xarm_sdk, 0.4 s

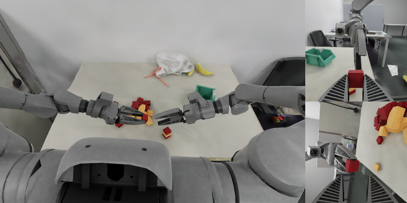R 384 -69 187, -10 95 -31, 14 -29 -95, 51. L 393 11 180, 3 -95 -31, -100 -4 3, 30. Camera -86 -37 821, 67 0 -74, 4 -100 3
right.set_servo_cartesian([384.2, -69.4, 186.6, -108.1, -6.0, 8.1])
right.set_gripper_position(360)
left.set_servo_cartesian([392.7, 11.0, 179.6, 174.8, -72.1, -82.7])
left.set_gripper_position(214)

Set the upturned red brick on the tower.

right.set_servo_cartesian([384.8, -60.0, 188.7, -103.1, -4.9, 5.7])
right.set_gripper_position(366)
left.set_servo_cartesian([387.2, 11.5, 184.2, 173.5, -76.8, -82.2])
left.set_gripper_position(0)
